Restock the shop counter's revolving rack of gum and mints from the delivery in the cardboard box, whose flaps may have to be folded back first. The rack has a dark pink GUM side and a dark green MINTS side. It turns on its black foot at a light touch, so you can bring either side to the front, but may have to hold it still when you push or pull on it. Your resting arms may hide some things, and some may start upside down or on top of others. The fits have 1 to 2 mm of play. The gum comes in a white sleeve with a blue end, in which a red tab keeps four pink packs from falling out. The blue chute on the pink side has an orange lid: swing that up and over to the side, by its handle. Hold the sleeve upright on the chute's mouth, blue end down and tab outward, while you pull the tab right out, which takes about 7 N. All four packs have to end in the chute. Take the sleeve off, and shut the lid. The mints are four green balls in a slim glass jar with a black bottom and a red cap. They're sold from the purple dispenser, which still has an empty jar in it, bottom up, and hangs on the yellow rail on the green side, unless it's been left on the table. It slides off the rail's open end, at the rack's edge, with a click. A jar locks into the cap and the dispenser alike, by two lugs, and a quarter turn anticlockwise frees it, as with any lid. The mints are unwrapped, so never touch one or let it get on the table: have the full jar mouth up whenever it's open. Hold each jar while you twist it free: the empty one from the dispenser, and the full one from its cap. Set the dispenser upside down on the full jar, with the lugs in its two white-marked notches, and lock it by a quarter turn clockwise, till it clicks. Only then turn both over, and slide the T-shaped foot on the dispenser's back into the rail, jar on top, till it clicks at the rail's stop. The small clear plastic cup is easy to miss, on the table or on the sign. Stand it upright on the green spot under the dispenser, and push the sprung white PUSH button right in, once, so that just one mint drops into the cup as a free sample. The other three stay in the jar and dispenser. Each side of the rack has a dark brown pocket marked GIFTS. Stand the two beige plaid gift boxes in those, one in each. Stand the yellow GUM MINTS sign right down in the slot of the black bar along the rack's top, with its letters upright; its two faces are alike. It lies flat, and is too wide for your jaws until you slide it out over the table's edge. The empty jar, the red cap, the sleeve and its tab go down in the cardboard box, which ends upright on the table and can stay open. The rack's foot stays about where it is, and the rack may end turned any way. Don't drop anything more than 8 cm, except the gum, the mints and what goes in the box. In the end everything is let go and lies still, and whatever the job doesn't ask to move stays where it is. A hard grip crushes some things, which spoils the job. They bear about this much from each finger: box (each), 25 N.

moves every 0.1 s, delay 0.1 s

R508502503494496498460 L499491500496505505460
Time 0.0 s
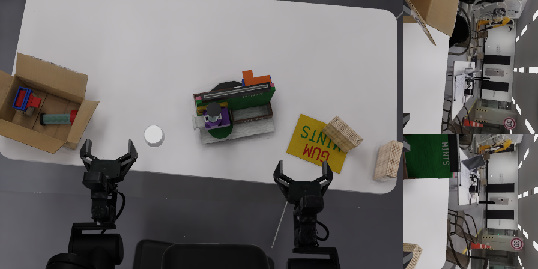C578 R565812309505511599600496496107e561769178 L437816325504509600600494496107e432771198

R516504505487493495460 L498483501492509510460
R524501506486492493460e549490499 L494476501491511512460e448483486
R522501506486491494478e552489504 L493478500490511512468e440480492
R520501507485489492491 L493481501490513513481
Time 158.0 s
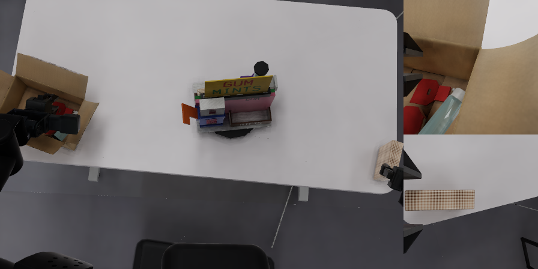C578 R631829298511592538596500471057e625724211 L392829352508583555488555418023e380737250

R501515505 L500466499
R500512504 L501467496501501500540
R500510503 L503468494500501500540
R500506502 L512474490500500501540
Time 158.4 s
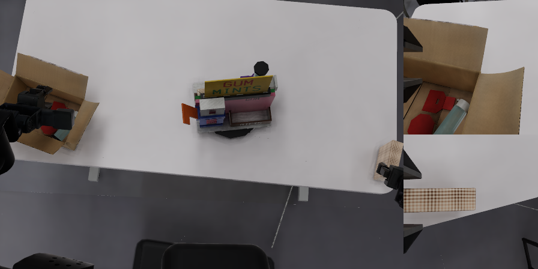C578 R631834300511592538596500471057e623728213 L393815351509583555488556418054e375728248

R499502500 L521479488500500501530
R499500499500500500494 L531486487500502500519
R499500499500500500494 L532487490500501500508
R500501499500500500487 L534490491500498497500
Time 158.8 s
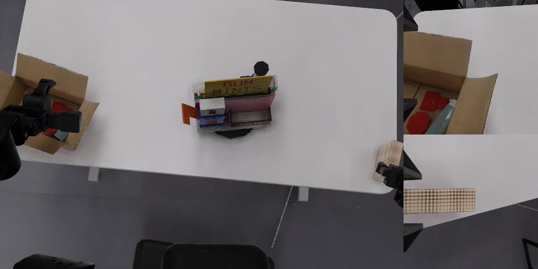C578 R631834300511592538596500471053e622729214 L402808347507583555488556418084e372722246

R500501499500500500487 L535490493501496495500
R500501499500500500487 L535492494502492493500
R500501499500500500487 L538493494502489490500
R500500499500500500487 L539494494502488489500
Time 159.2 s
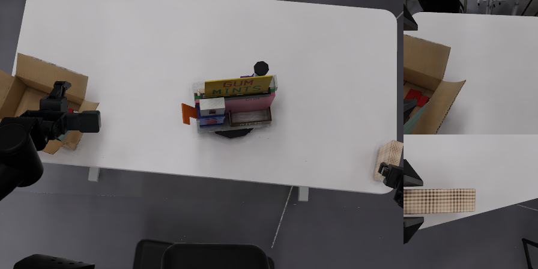C578 R631834300511592538596500471035e622729214 L415805344508581558504558418084e373726246

R500500499500500500487 L538493495502487488500e511530496
R500500500500500500487 L538494495502487488500e515535496
R500500500500500500487 L538496494502487488500
R500500500500500500487 L539496494502488489500
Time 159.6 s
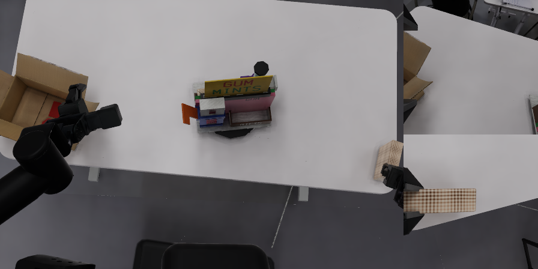C578 R631834300511592538596500471021e623729214 L430802341508578562532557424084e380739245

R500500500500500500489 L539495496502488489500
R500500500500500500494 L540495497502488488500
R500500500500500500494 L539494498503488489500
R500500500500500500494 L539495497503488489500
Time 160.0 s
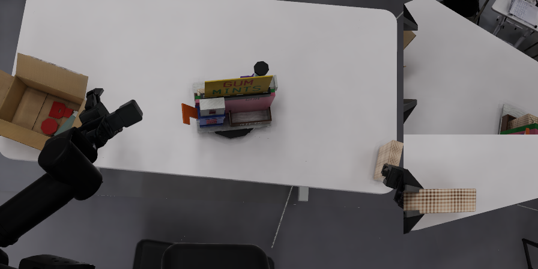C578 R631834300511592538596500471021e623729214 L442801340507576565550553432084e390752244

R500500500500500500504 L539495497503488489500
L538495497502488489500
L539496497502489489500
L538496498503489489500
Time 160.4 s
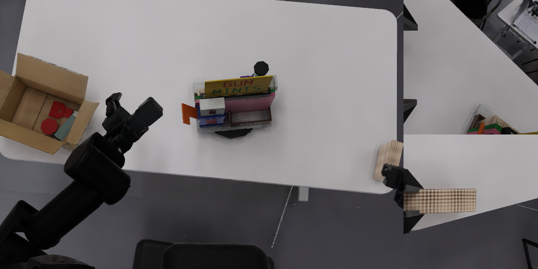C578 R631834300511592538596500471021e623729214 L458800338506572569570546446084e410767242

L537497496502488489500
L537500494501488489500
L537501495501488489500
L535503494500487489500
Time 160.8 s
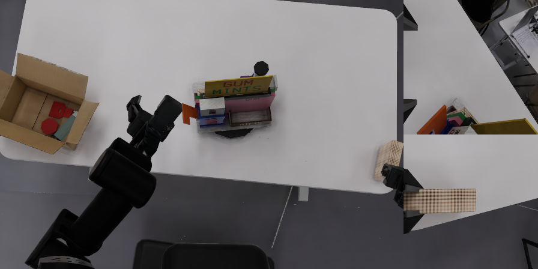C578 R631834300511592538596500471021e623729214 L471799337504569572583538459084e428774238

L536503494500487489500
L536504494501487489500
L536505493501488489500
L534506492500487489500
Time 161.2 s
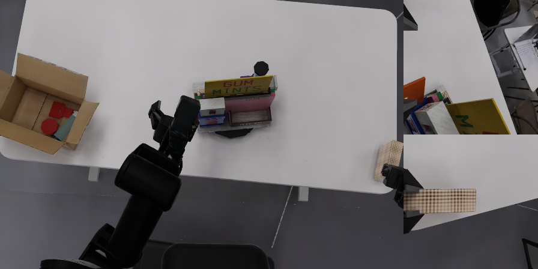C578 R631834300511592538596500471021e623729214 L488799334501567574595523478084e445777232

L528504496501486490500
L516503499501491494500e495500507
L515504498501493496500
L517503499501492495500
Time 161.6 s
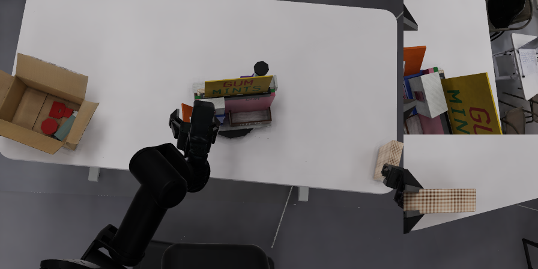C578 R631834300511592538596500471021e623729214 L494800334496566575599515492084e447776233

L523504495500493493500
L512502498501496497500
L510502498500497497500
L510502499500495497500e496499507
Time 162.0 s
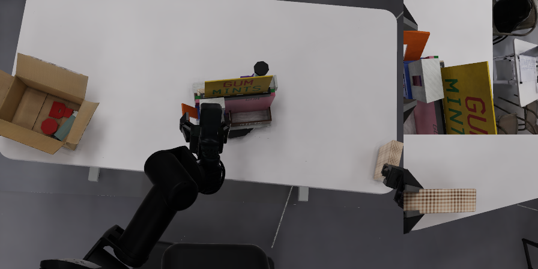C578 R631834300511592538596500471021e623729214 L501801332496566575600507499084e448776233

L510502498501495497500e496499508
L508501499501497498500
L507502499500497498500
L507501499500497498500
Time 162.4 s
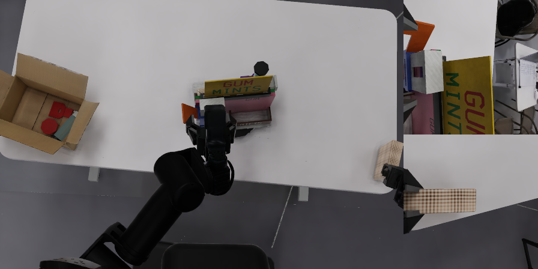C578 R631834300511592538596500471021e623729214 L505802332494566575600503505084e447776236

L507501498500497498500e493499510
L506501498501497498500e489499513
L502500502
hold
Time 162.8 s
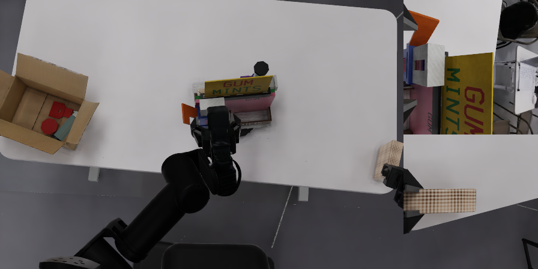C578 R631834300511592538596500471021e623729214 L507802331493565575600500509084e446776238

hold
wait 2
R499485501 L498508508
R498471501500499500500 L497515517
R493464506501494499500 L495515520501501500500e488496520
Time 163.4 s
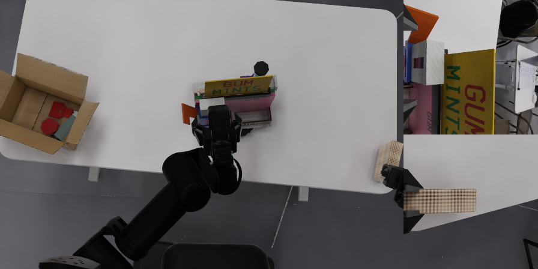C578 R630830300511592538596501471021e624726213 L507805334494566575600500509084e446775240

R486465510502490499500 L495512518e486495522
R482466512503488500500 L495511517
R491479508502493500500 L499506509
R489481509502492499500 L499503506
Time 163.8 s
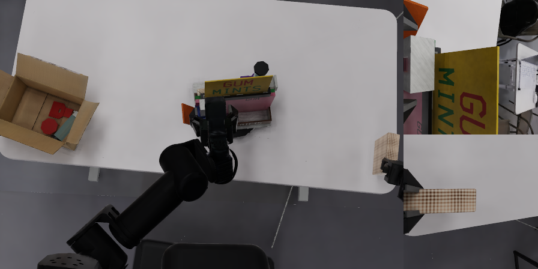C578 R625818303506591541599501484021e626720212 L506810340494565576600500508084e442774246

R481477510501487499500 L500503506e491495514
R481474512502488500500 L499504506e490495517
R480475514503487500500 L498501506
R476477514503484499500 L499500502
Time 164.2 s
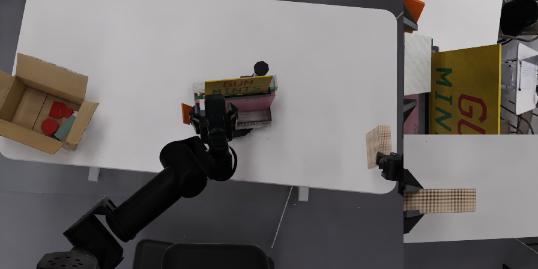C578 R617810306498591542600500503021e626718212 L506811342494565576600500508084e441773250

R483484511502490499500 L500500500
R481487512502489500500 L500500500500500500494e494497508
R474487514502484500500 L500500500500500500494e492496510
R467487517503482500500 L499499502501500501487
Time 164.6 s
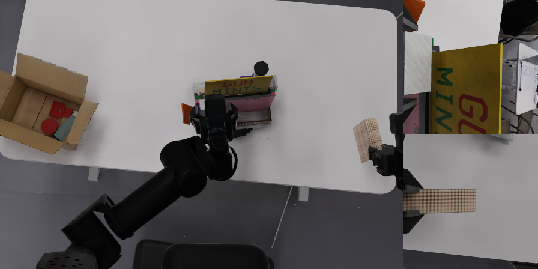C578 R608805310491590543597499523021e626718215 L506811342494565576600500508079e440772251

R467490517504481500500 L500500500500500500487
R466495516503481500500 L501500499500500500487
R467498515502481500500 L500500499500500500487
R466501516503481500500 L500500500500500500487e493496508
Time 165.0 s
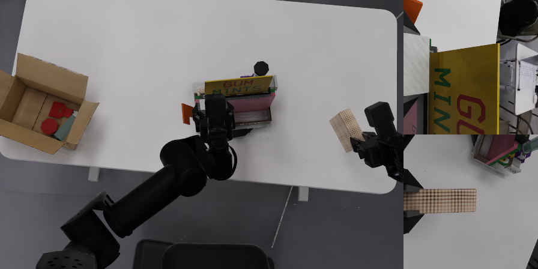C578 R595803317479588542587497549021e624722220 L506811342494564576600500508065e439772253

R467503516503481500500 L500500500500500500487e493496509
R466506515502481500500 L500500501500501500494
R467508516503481500500 L500500500500500500494
R467509516503481501500e487518518 L500500500500500500494
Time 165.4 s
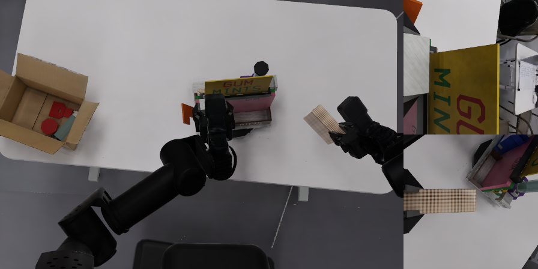C578 R582806323468587537570494572021e621727227 L506811342494565576600500508065e438771254

R468511514502482500500e486518519 L500500500500500500504
R467512514502482500500
R468511514502481500500
R469510516503482500500 Le496497506
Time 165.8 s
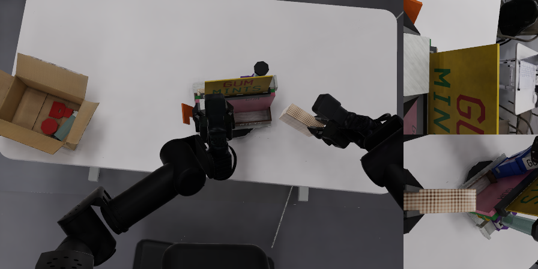C578 R570811328459586529547492588021e615733236 L506811342494565576600500508065e437771255

R469510516503482500500 Le496497507
R468509515502481500500
R468508516502481500500
R480503511502489500500
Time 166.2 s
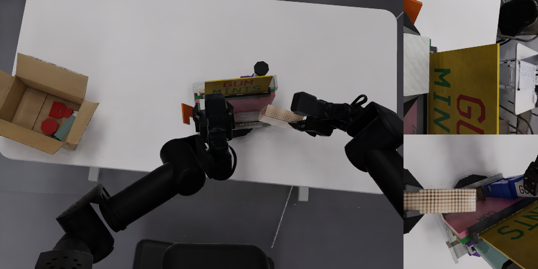C578 R558816334453586519521489597021e608737245 L506811342494565576600500508065e436770256

R483501510502491500500
R483502510502489499500
R479501510502489500500
R488500507501494500500
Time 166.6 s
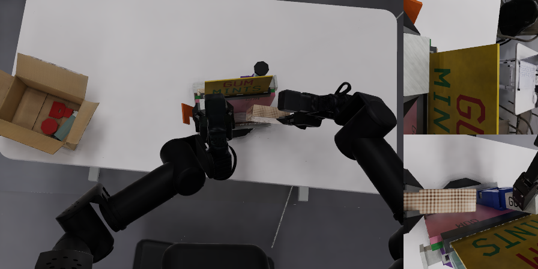C578 R551817337450586514506487599021e602739252 L506811342494565576600500508065e436770256

R491499507501495500500
R490498506501493500500 Le497497506
R489498506501494500500 Le497497506
R491498506501496500500
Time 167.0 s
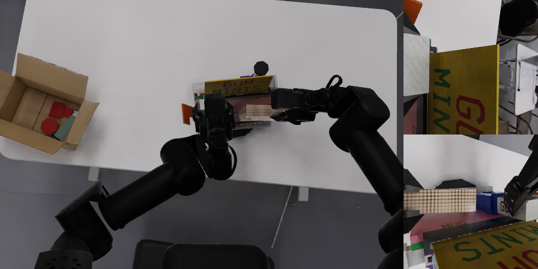C578 R547817339450586511498487599021e597739256 L506811342494565576600500508065e436770257

R492498505501496500500
R492498505501495500500
R492498505501495500500
R493498505501496500500
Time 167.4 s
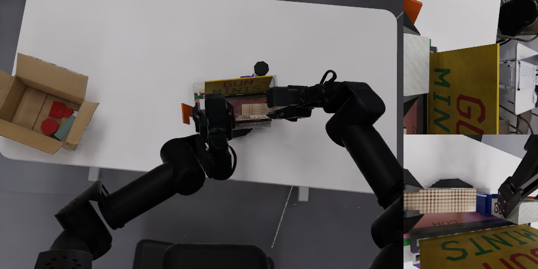C578 R544817340449586508492486599021e594739258 L506811342494564576600500508065e436769258

R496498503
R498499502
hold
R499498501
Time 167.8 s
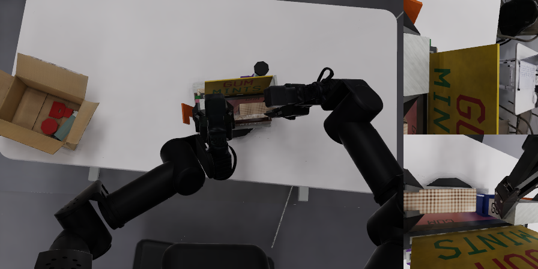C578 R544817341449586507490486599021e593739260 L506811342494565576600500508065e435769258

R499498501
R499498501
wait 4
R501506500500501499500 L500489498
R501512498501502498500 L500477496
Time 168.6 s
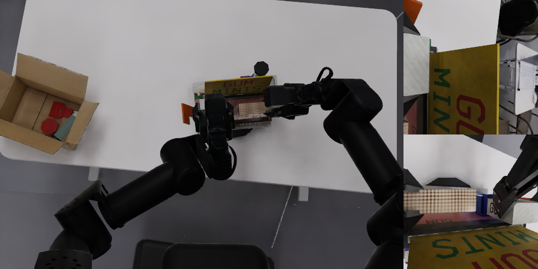C578 R544817341449586508490485598021e592739260 L506810341494565576600500508065e435769258

R501514497 L494468499
R501513496 L486466502
R501509498 L487475504
R498508498500501497500 L481479504
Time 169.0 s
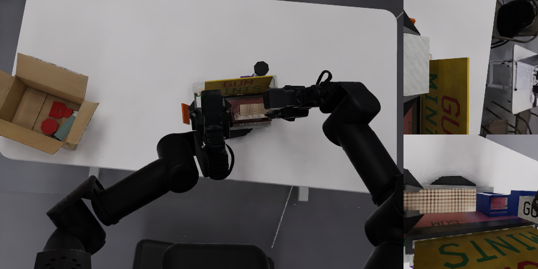C578 R544821341451586510492484598021e592740259 L502799341494565576600500508065e430768259

R498509498500501494500 L473481503
R495509498500501493500 L465482505e478499492
R493509499501501492500 L465487503e479500488
R493510500500500495500 L465491501500497500500
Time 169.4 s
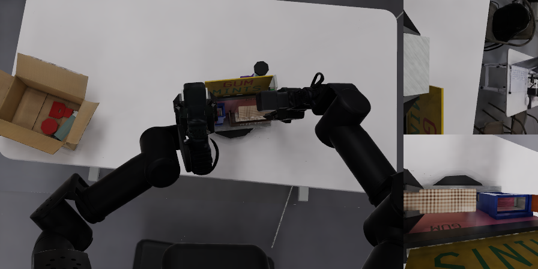C578 R544825341460591511492485599021e591740260 L491792343495565576600500507065e423766259

R495511500 L464493502500495500500
R499507500 L463494502500493500500
R499503499 L463495502500491500500
R499502498 L464497501500490500500e495504486
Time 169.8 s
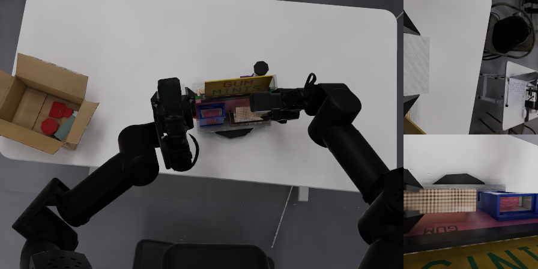C578 R543827341461592511492485599021e589741261 L475788344486564575598499518065e416766255

R499502498 L464498501500490500500e498506485
R499502498 L464500500499490500500
R499502498 L464499501499491501500
R499502499 L463499502500491500500
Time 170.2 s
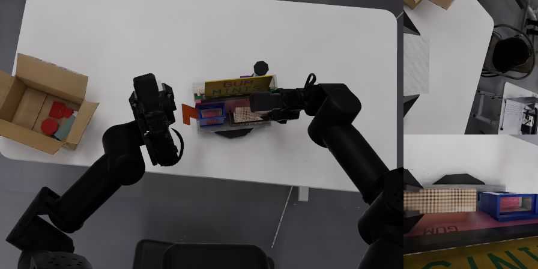C578 R543827341461592511492485599021e589741261 L461788345477565572595499531065e413767250

L463500502500491500500e496503487
L463502501500491501500e498504486
L465503500500491500500
L464504501499492500500
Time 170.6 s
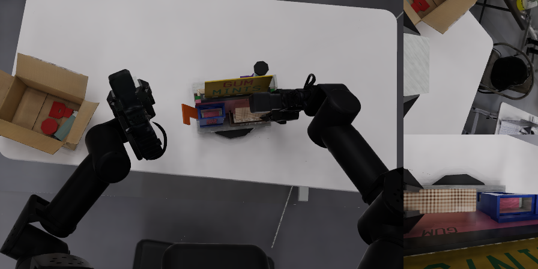C578 R542828341461592510492485599021e588741261 L449788347469565570591499541065e411767247

L462504501499492500500
L462505502500491500500e499503489
L463506501500491500500e503505489
L464508500499492500500
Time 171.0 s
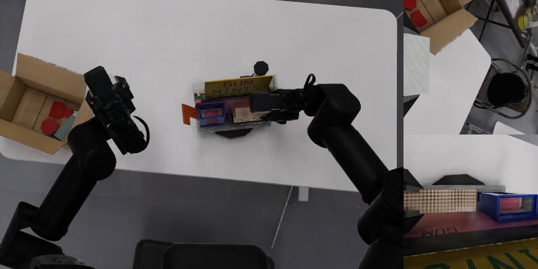C578 R542828341461592510492485599021e588741261 L434789348461565565586499552065e408766244

L463507500499492501500
L463507501499491501500
L464508501499492500500e502503494
L463508501500492500500e504504494
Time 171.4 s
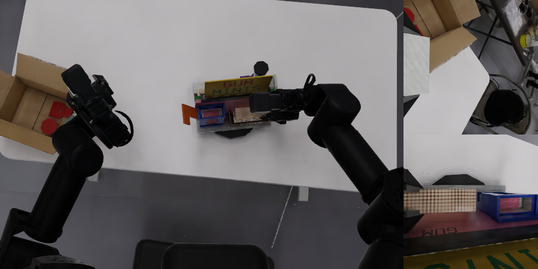C578 R542828341461592510492485599021e588741261 L420791350454565560580500561065e407767243

L463509500500491500500
L464510500499492500500
L464510500499492501500
L463510500499491501500e504502500
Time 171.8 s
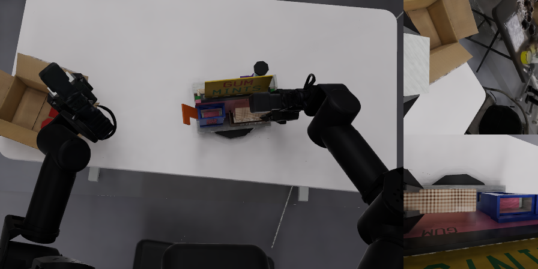C578 R542828341461592510492485599021e588741261 L404795351447565554571500570065e408767242

L464511501500492500500e507503501
L466511501500492499500
L465511500499491500500
L466512502500491501500
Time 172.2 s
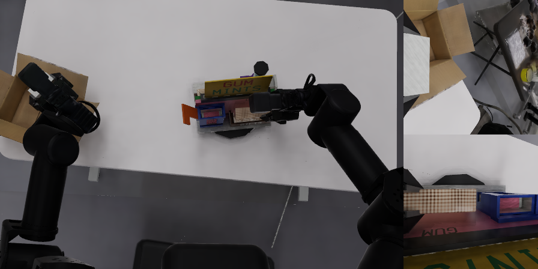C578 R542828341461592510492485599021e588741261 L393799351442566548564500577065e409767243

L466512502500491501500
L467513501500491500500
L467513502500491500500e507501510
L467515501499491500500e508500512
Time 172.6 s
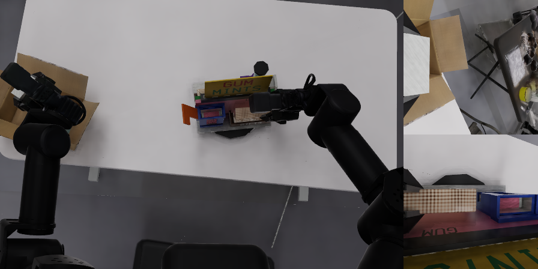C578 R542828341461592510492485599021e588741261 L379805353436565540554500584065e409767246

L470517501500491499500
L475521501500493500500
L481526500499495500500
L491531500
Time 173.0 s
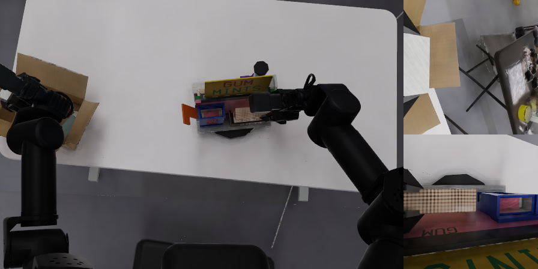C578 R542828341461592510492485599021e588741261 L369814353433566534545500589065e412766251

L498534500
L501536499
L501533498
L501521499
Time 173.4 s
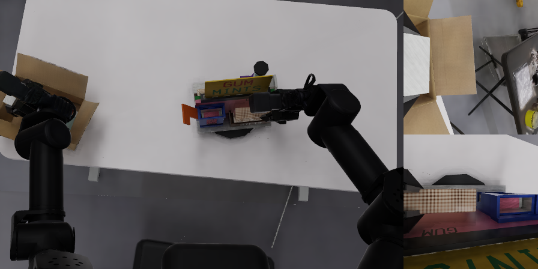C578 R542828341461592510492485599021e588741261 L368827353432566533544500590065e415766254

L501517499
L499516500
L500518499
L500514500
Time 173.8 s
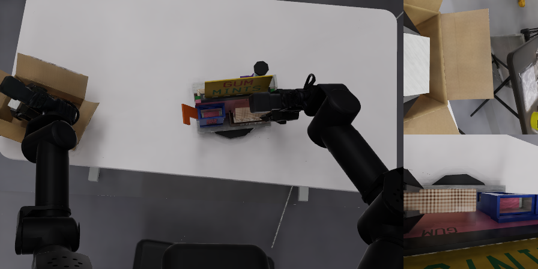C578 R542828341461592510492485599021e588741261 L368834353432566533544500590065e418766257

L500509500
L500507500
L500507500
L501508499
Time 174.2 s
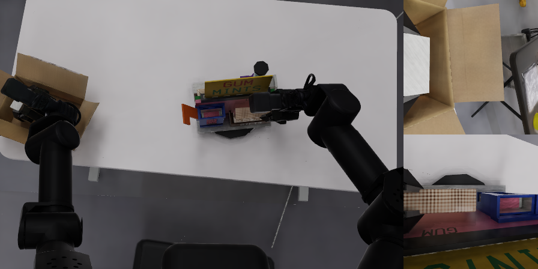C578 R542828341461592510492485599021e588741261 L368837353433566533544500590065e419765259

L500507499
L500507499
L500506500
L500503500500500500514
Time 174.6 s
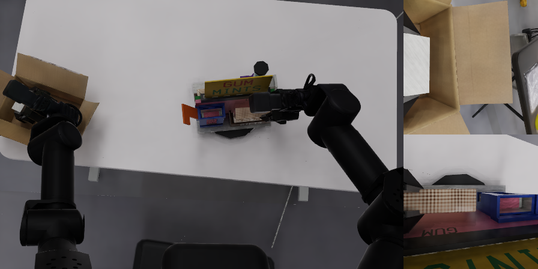C578 R542828341461592510492485599021e588741261 L368840353433566533544500590065e420765260

L500501500500500500509
L500500500500500500505
hold
hold
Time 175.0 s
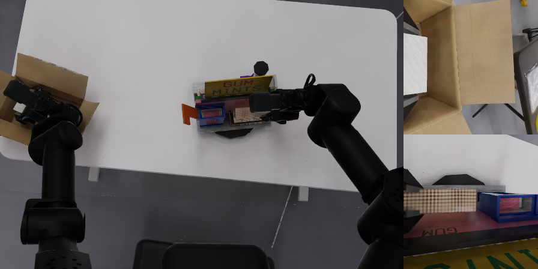C578 R542828341461592510492485599021e588741261 L368840353433566533544500590074e420765260

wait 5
R500500500500500500514 L500485500
R500500500500500500513 L500470500
R500500500500500500509 L497463500
L497465498
